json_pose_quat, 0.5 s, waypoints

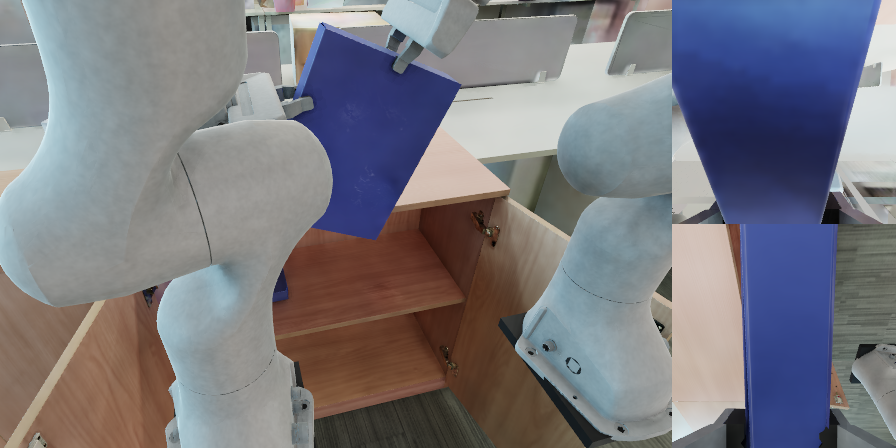R 296 -40 774, 3 52 -86, -100 3 -1, 34. L 299 101 727, 0 -99 13, 100 0 0, 35. Camera -304 201 941, 78 -20 -59, -24 -97 0
{"right": {"position": [0.296, -0.040, 0.774], "rotation": [0.197, -0.672, 0.691, 0.182], "gripper": 0.034}, "left": {"position": [0.299, 0.101, 0.727], "rotation": [0.530, 0.468, 0.466, -0.532], "gripper": 0.035}}

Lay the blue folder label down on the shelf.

{"right": {"position": [0.298, -0.033, 0.766], "rotation": [0.189, -0.682, 0.681, 0.189], "gripper": 0.000}, "left": {"position": [0.303, 0.101, 0.727], "rotation": [0.531, 0.469, 0.468, -0.529], "gripper": 0.000}}
